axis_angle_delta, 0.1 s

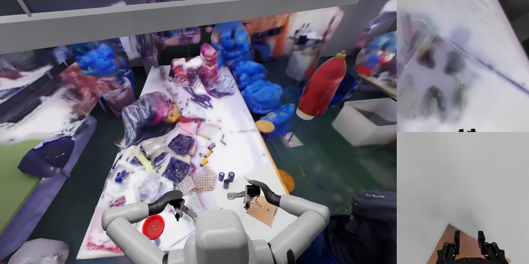R 328 -286 61, 1 0 -100, 99 -17 1, 29. L 290 184 99, -1 0 -100, -86 51 1, 12. Camera -42 59 1247, 70 -4 -72, -8 -100 -3

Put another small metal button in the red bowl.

right position: 0.1 1.7 -0.1; rotation: -0.01 0.00 1.00 3.5; gripper: 3.0
left position: -0.6 3.3 0.0; rotation: -0.01 -0.02 1.00 1.5; gripper: 0.0
